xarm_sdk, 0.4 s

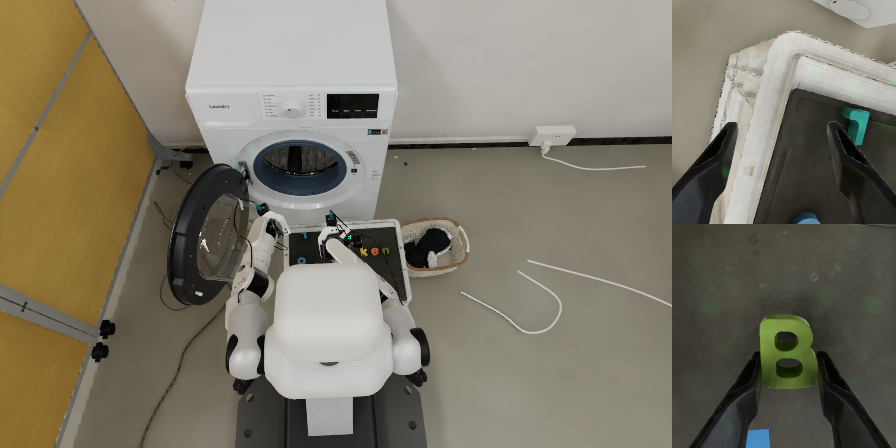R 358 -34 499, 35 0 -94, 14 -99 5, 24. L 410 141 522, 44 -15 -89, 31 -90 30, 40. Camera -132 -11 1608, 46 -2 -89, -3 -100 1
right.set_servo_cartesian([357.8, -34.4, 498.5, 177.1, -20.4, 9.0])
right.set_gripper_position(502)
left.set_servo_cartesian([410.1, 140.5, 521.9, 161.1, -20.6, 26.0])
left.set_gripper_position(828)

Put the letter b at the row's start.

right.set_servo_cartesian([345.7, -20.2, 495.7, 180.1, -18.0, 3.0])
right.set_gripper_position(370)
left.set_servo_cartesian([410.2, 140.3, 522.0, 161.0, -20.5, 26.0])
